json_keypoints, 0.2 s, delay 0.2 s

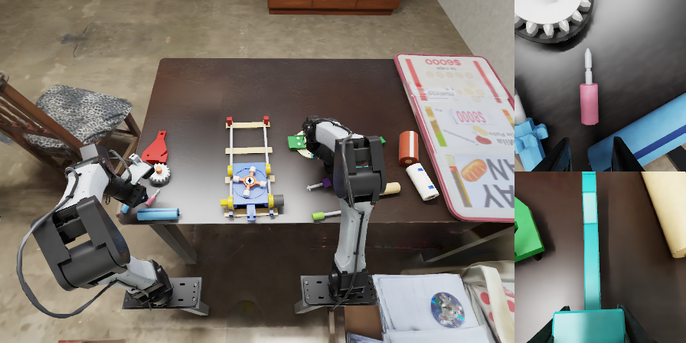R 393 -330 45, -2 -71 -70, -100 0 3, 30. L 272 344 74, 24 -15 -96, -48 -88 2, 28. Camera -98 -2 843, 51 -2 -86, -2 -100 2
{"right": {"points": [395.2, -244.9, 129.2, 417.6, -330.3, 44.3, 368.0, -330.4, 45.8]}, "left": {"points": [243.5, 362.0, 189.2, 260.6, 323.2, 74.4, 283.6, 364.9, 73.7]}}

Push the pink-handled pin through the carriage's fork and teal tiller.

{"right": {"points": [393.6, -245.0, 157.5, 403.6, -329.9, 72.7, 383.6, -329.9, 72.7]}, "left": {"points": [243.2, 363.6, 187.8, 258.8, 328.2, 71.8, 281.4, 368.9, 71.8]}}
